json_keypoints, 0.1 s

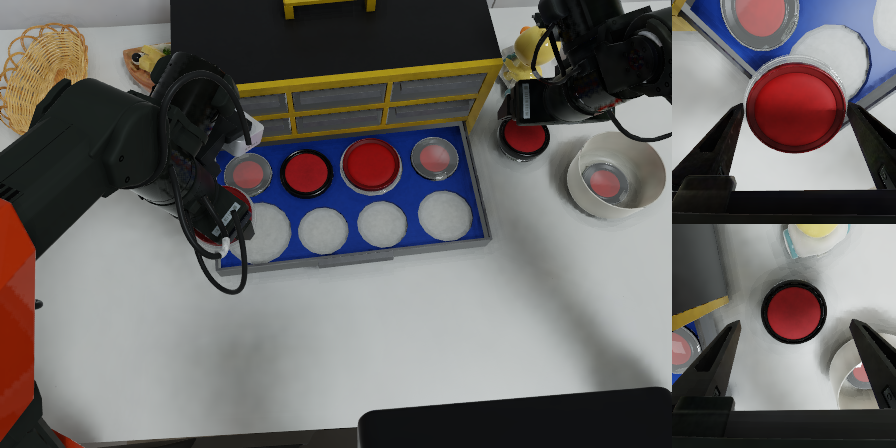R 412 -232 77, 34 -1 -94, -1 -100 1, 85. L 301 172 82, 11 -12 -99, -65 -76 1, 80. Camera 74 50 656, 34 -2 -94, -7 -100 0
{"right": {"points": [371.1, -231.0, 189.5, 413.2, -179.5, 76.6, 411.7, -285.0, 77.2]}, "left": {"points": [287.5, 185.6, 200.4, 268.5, 133.7, 82.7, 333.8, 209.6, 81.3]}}

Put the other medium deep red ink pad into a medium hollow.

{"right": {"points": [372.3, -232.6, 177.8, 414.5, -180.8, 64.9, 412.7, -286.7, 65.4]}, "left": {"points": [286.1, 178.7, 199.9, 271.8, 132.5, 82.1, 327.6, 197.2, 80.9]}}
